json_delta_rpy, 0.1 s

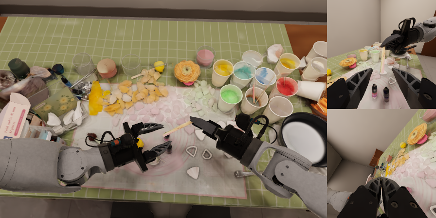R 359 -63 178, 58 79 -20, 19 -36 -91, 1. L 328 21 140, 44 -87 -20, -89 -45 0, 47. Camera 119 14 748, 44 1 -90, 3 -100 0

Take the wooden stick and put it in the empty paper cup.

{"right": {"position": {"x": 0.4, "y": -0.7, "z": 1.7}, "grip": 0.00}, "left": {"grip": 0.61}}
